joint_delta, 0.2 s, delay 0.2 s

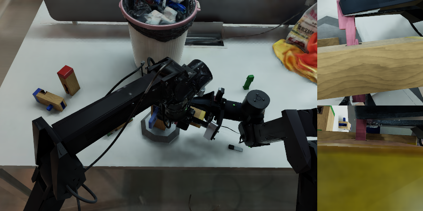R joints 8 128 65 72 -72 -85, 444 -67 126, 15 99 2, 0 -2 100, 7. L joints -46 129 127 -74 -7 -19, 363 -28 134, 23 -10 -97, -41 -91 0, 12. Camera -2 12 716, 58 2 -81, 6 -100 2

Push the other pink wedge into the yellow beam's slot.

R511494483513482497493 L504524545473508508488
